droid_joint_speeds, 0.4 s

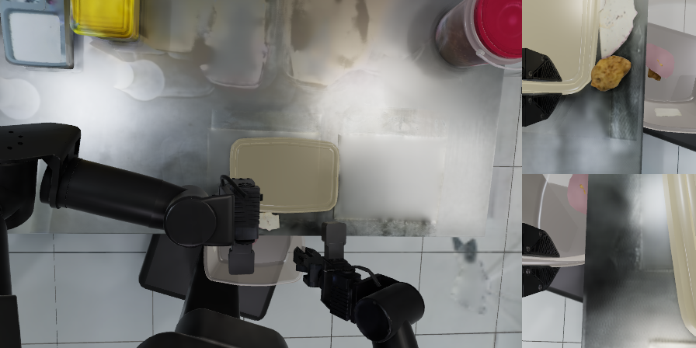R joints 30 -32 19 -119 -50 68 -24, 61 -169 -67, -5 17 -98, 31 -94 -17, 8. L joints -33 37 -92 -118 -63 16 -86, 173 59 20, 1 7 -100, -32 94 7, 13. Camera 281 103 865, -6 -11 -99, 34 -94 8

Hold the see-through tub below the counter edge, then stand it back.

[0.00, 0.00, 0.00, 0.00, 0.00, 0.00, 0.00, 1.00, 0.08, -0.05, -0.08, -0.04, -0.16, 0.10, -0.06, 1.00]
